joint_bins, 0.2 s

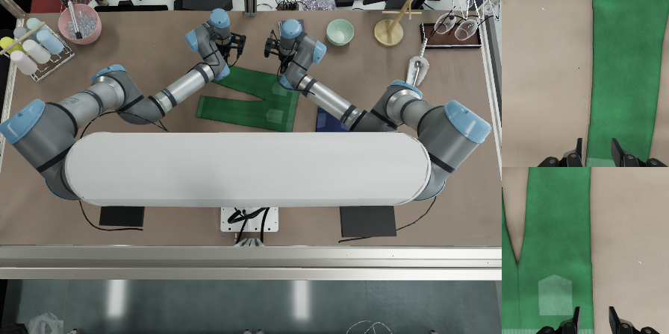R joints 47 -41 67 -83 121 -24, 633 -167 77, 0 0 -100, 97 -23 0, 42. L joints -48 -154 -46 -108 -123 -311, 689 111 68, -1 -1 -100, -97 23 1, 41. Camera -143 -22 1530, 20 1 -98, 0 -100 -1

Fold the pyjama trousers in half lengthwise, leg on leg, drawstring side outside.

128 128 128 128 128 128 123 128 128 128 128 128 128 121
